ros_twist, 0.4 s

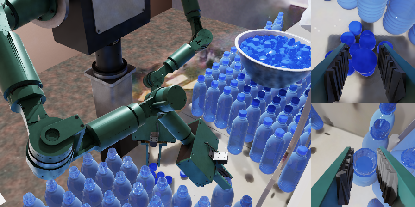R 564 -188 224, 63 22 -75, 34 -94 1, 24. L 299 -152 77, 35 -57 -74, -84 -54 1, 31. Base. Camera 697 -692 873, -46 64 -62, 81 58 0

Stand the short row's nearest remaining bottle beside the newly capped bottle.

right_twist: {linear: {x: -0.009, y: 0.032, z: 0.040}, angular: {x: 0.01, y: 0.00, z: 0.00}}
right_gripper: {position: 0.020}
left_twist: {linear: {x: 0.001, y: -0.002, z: 0.052}, angular: {x: 0.00, y: 0.00, z: 0.00}}
left_gripper: {position: 0.028}
cmd_vel: {linear: {x: 0.000, y: 0.000}, angular: {z: 0.000}}
